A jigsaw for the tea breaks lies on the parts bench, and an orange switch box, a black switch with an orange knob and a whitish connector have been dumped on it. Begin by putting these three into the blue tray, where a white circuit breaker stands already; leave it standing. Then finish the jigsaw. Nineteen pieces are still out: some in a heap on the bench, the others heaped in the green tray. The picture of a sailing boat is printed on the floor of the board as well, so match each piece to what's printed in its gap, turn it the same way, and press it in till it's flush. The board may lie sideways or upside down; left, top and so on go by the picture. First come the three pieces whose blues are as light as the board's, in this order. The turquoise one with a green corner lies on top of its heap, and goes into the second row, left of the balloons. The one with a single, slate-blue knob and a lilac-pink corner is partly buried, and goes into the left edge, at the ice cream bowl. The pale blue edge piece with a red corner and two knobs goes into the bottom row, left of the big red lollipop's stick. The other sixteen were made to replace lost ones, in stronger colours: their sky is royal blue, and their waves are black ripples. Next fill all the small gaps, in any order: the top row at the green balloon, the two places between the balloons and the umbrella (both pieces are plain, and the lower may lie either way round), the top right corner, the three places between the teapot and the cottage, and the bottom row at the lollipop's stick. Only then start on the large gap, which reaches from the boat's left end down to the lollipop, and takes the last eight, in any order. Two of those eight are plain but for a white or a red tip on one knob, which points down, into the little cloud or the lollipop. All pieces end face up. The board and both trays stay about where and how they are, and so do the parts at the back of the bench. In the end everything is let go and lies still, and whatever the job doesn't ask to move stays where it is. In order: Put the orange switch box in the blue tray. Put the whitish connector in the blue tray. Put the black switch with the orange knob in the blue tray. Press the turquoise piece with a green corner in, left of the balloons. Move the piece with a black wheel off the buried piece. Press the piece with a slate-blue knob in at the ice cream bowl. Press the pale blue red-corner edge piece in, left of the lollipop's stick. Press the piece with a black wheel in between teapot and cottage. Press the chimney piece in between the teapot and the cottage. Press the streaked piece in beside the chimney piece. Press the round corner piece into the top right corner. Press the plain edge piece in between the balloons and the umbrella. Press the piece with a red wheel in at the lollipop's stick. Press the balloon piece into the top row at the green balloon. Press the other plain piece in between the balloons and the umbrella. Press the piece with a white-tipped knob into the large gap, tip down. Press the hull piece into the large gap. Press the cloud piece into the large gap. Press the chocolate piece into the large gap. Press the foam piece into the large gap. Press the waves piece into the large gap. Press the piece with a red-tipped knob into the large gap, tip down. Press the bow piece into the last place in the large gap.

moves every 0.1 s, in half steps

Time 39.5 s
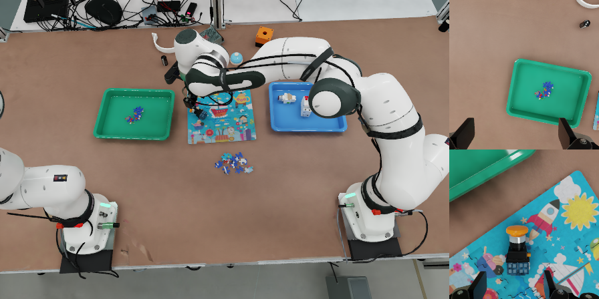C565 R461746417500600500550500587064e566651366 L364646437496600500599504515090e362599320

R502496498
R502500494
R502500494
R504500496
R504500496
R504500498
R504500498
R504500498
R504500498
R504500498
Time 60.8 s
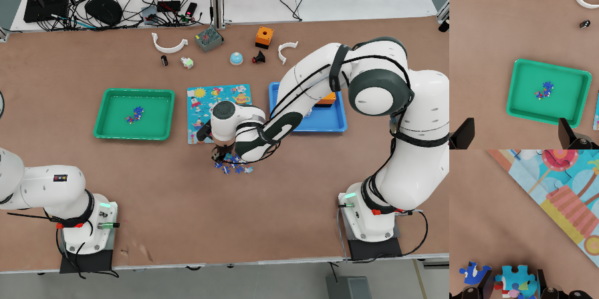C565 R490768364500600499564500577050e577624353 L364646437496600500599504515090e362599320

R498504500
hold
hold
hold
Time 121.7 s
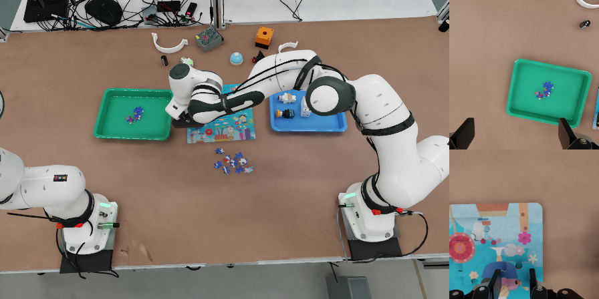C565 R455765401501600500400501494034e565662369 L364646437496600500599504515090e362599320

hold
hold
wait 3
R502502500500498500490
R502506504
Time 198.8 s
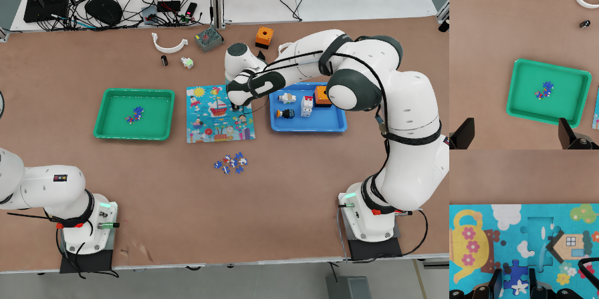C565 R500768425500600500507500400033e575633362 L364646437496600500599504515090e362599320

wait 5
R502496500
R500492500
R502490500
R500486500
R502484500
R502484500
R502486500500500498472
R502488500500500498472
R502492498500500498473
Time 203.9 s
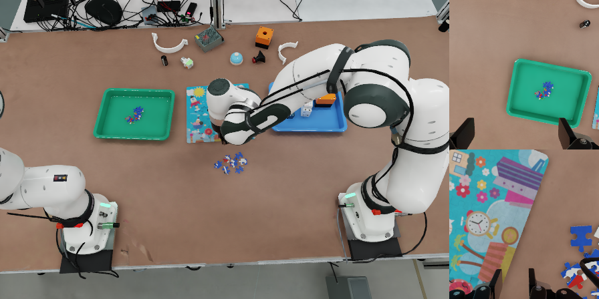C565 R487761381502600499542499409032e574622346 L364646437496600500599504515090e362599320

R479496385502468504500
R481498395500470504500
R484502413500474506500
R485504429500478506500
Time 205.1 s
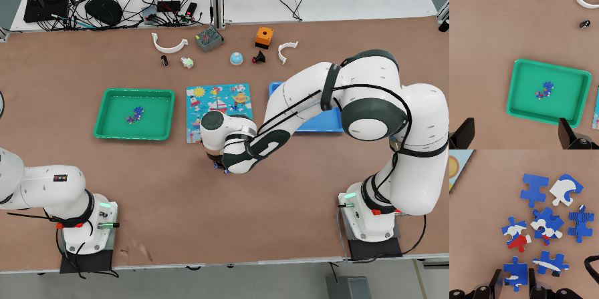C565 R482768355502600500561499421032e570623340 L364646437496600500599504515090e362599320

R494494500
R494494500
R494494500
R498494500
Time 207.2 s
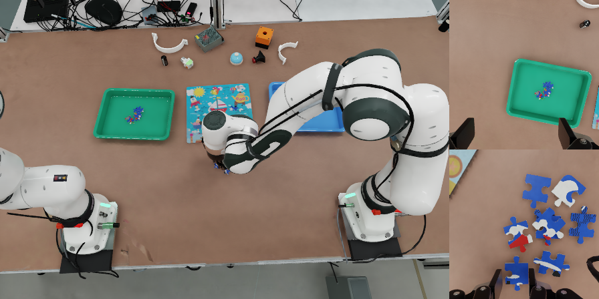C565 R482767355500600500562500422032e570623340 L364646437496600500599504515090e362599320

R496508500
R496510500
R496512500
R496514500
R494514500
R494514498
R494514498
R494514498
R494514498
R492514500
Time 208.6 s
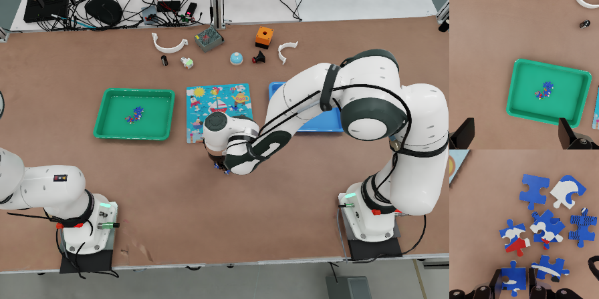C565 R483769355500600500562500422032e570624340 L364646437496600500599504515090e362599320

R492502502
R492500502
R494500502
hold
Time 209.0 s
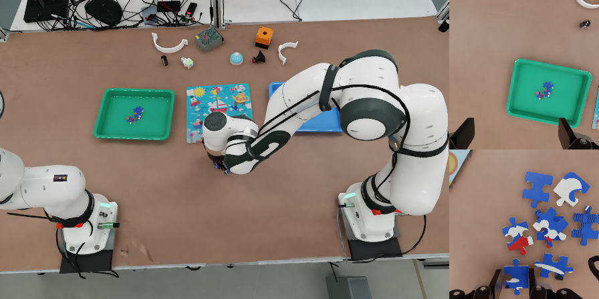C565 R482769355499600500562500421032e569624340 L364646437496600500599504515090e362599320

hold
hold
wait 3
R504498500
R504498500500500498484
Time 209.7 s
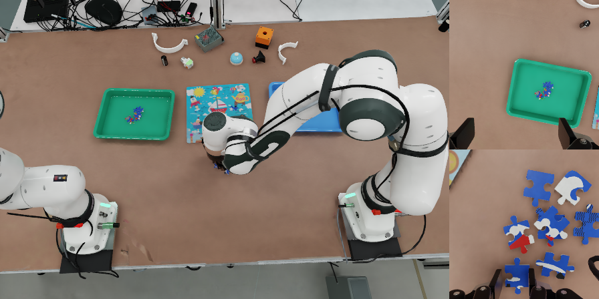C565 R482769355499600500562500421032e569624340 L364646437496600500599504515090e362599320

R504498500500500498484
R504496500500500498485
R504496498500500498491
R502490498500500498491
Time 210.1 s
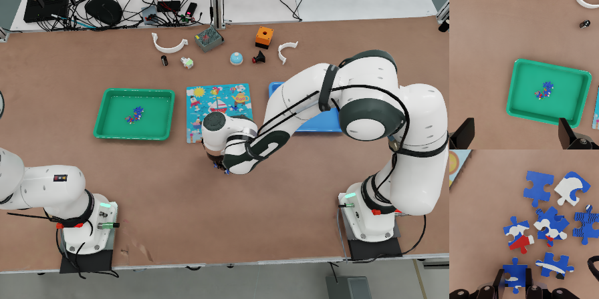C565 R482769355500600500562500422026e569624340 L364646437496600500599504515090e362599320

R502484498500500500491
R502474500
R502466502
R508456510500496500490
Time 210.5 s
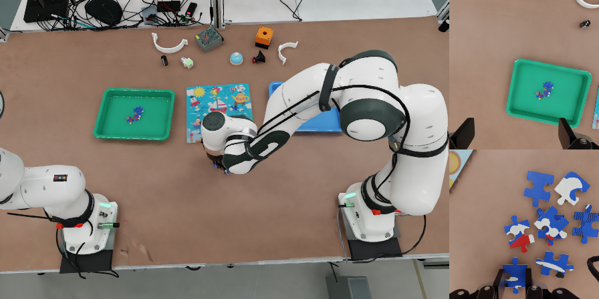C565 R481768356500600500562500422026e569624340 L364646437496600500599504515090e362599320

R513450517500492500490
R523448533500486500490
R530450545498482500490
R541456562498476502490
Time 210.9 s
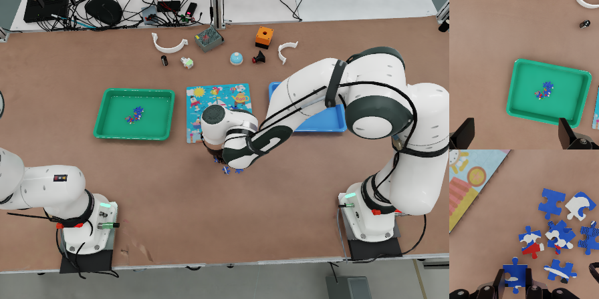C565 R483763361501600502569501427026e572621341 L364646437496600500599504515090e362599320

R551460572496470502490
R562466585496464502490
R570470591496458500490
R574474599496454502490
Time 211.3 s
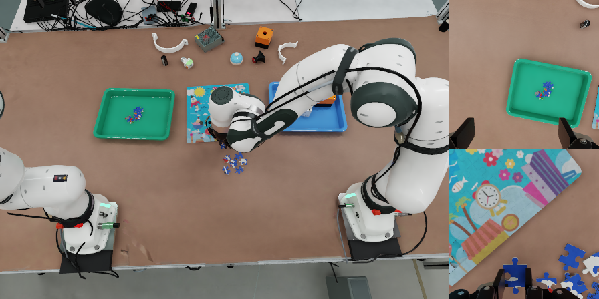C565 R490761376501600501582500443026e577620346 L364646437496600500599504515090e362599320

R576478603496450502490
R575484607498448502490
R575488607498448502490
R572494603498448502490
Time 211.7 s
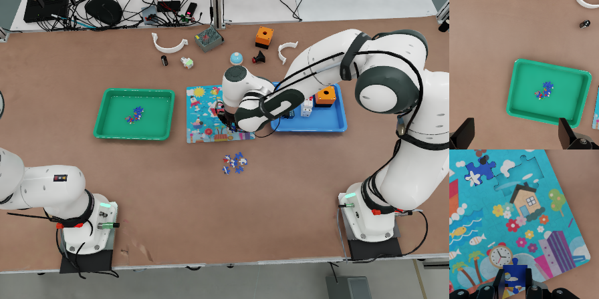C565 R500760395501600500595499467026e583620353 L364646437496600500599504515090e362599320

R566500601498450502490
R556508591498454502490
R546516586500458502490
R533520574500464500490
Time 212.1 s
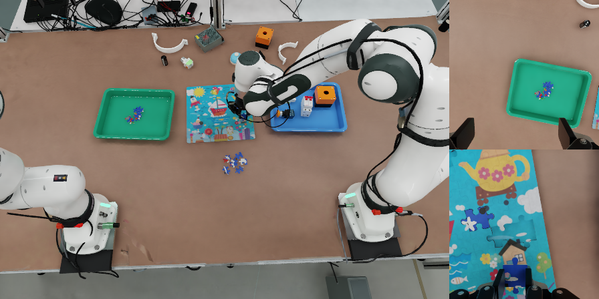C565 R511761410501600500600499490026e588621359 L364646437496600500599504515090e362599320

R521522565500468502490
R512518549500476502490
R506514538500482502490
R501508524500488502490
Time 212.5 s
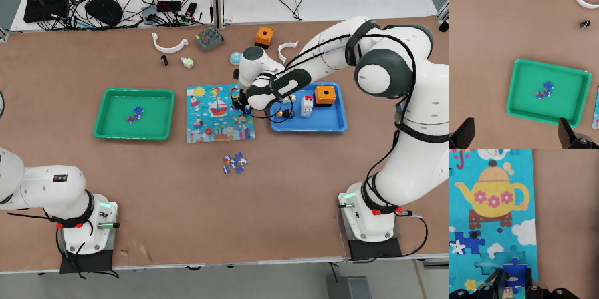C565 R514765417501600499600499502026e589624364 L364646437496600500599504515090e362599320

R497504516502492502490
R496500508
R496496506
R494496506
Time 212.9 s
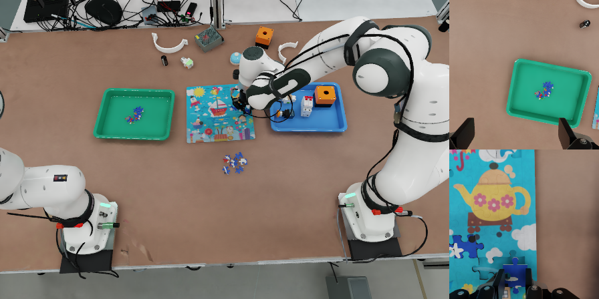C565 R515765418501600499600499505026e589624365 L364646437496600500599504515090e362599320

R496494506
R496494506
R496496506
R498498506
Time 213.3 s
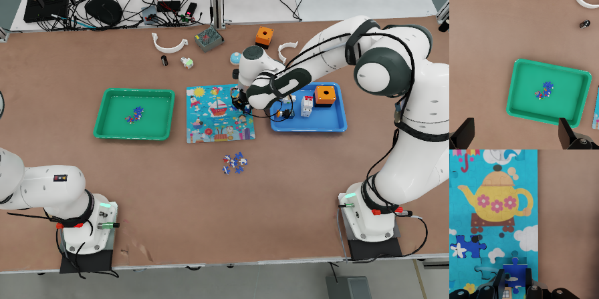C565 R514765418501600500600499506026e589624365 L364646437496600500599504515090e362599320

hold
hold
R496502498
R496502498
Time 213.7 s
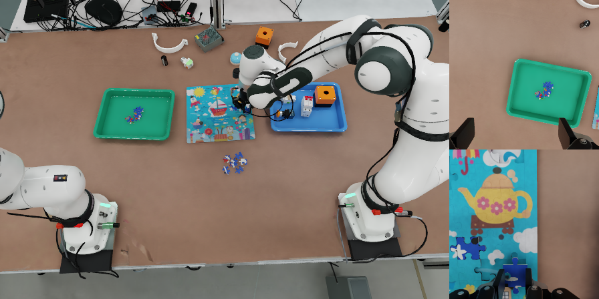C565 R514765419500600500600500506026e590624366 L364646437496600500599504515090e362599320

hold
hold
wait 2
R500502500
R500506500500500500490
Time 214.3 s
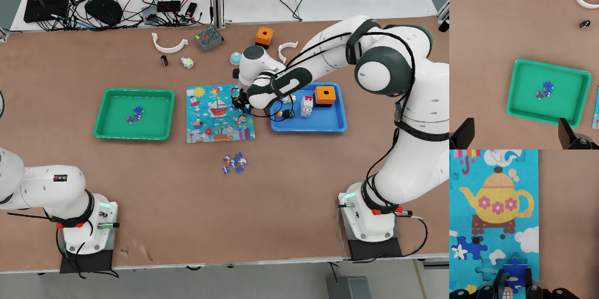C565 R514765419500600500600500506026e590625366 L364646437496600500599504515090e362599320

R500510500
R500512500500498500490
R500512500
R500512502
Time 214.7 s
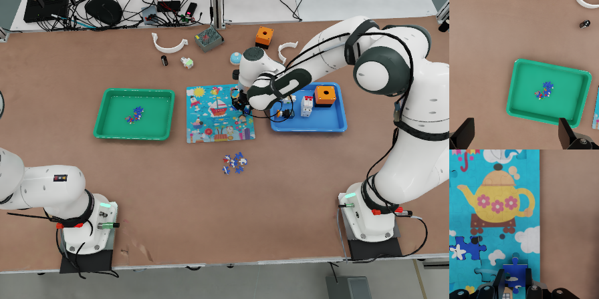C565 R514766418500600500600500506026e589625366 L364646437496600500599504515090e362599320

R500508502
R500506504
R502504504
R502502504
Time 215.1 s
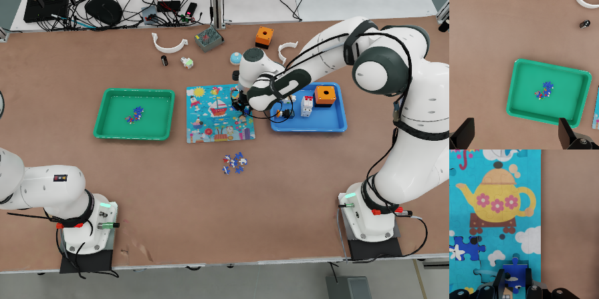C565 R514767418499600500600501506026e589626367 L364646437496600500599504515090e362599320

R502502504
R502502504
R502502504
hold
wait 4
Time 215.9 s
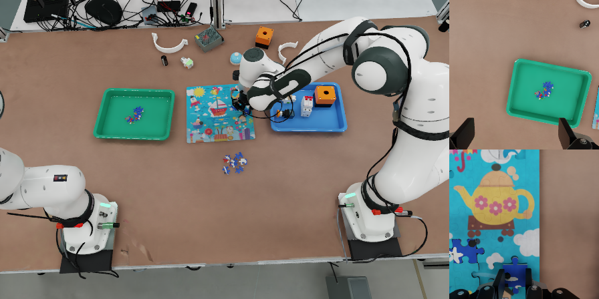C565 R514768419500600500600500506026e589626367 L364646437496600500599504515090e362599320

hold
hold
hold
hold
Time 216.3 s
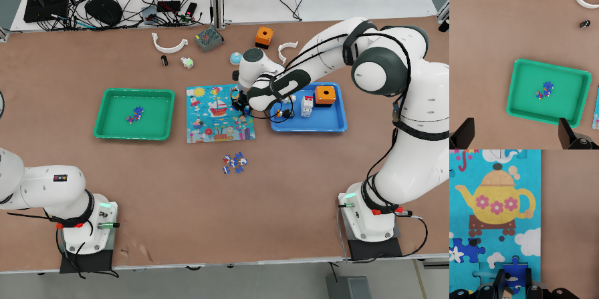C565 R514768419500600500600500506026e589626367 L364646437496600500599504515090e362599320

R500498500500498500514
R500498500500498500507
R500498500500498500507
hold
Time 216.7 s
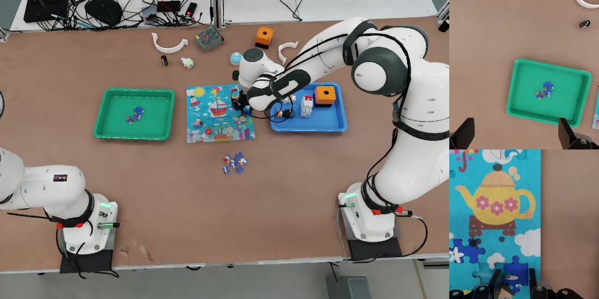C565 R514768419500600500600500506033e589626367 L364646437496600500599504515090e362599320

hold
hold
hold
hold
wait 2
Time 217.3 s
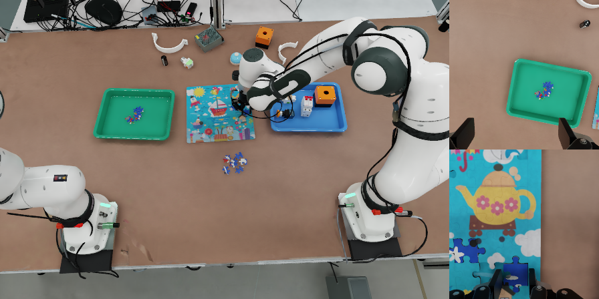C565 R514768419500600500600500507033e589626367 L364646437496600500599504515090e362599320

hold
R500496498
R500492498
R500488498
R502484498
R502484496
R504484496
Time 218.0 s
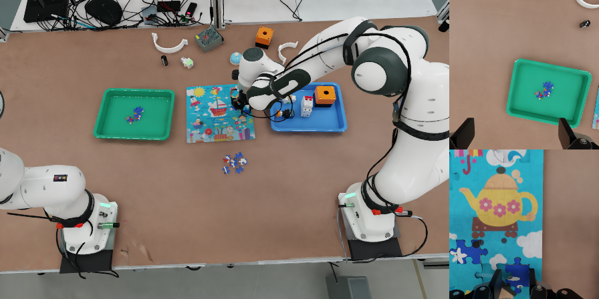C565 R513767419499600501600501507033e589626367 L364646437496600500599504515090e362599320

R504488494498502498473
R506492494498502498473
R506496492498502498474
R506498492498502498490
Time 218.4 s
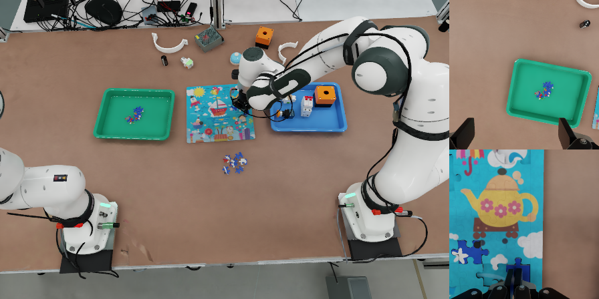C565 R513767419499600501600501507006e589626366 L364646437496600500599504515090e362599320

R506500492
R506504492
R506506492
R506508492
R506510492
R506512492
R506510494
R504508494
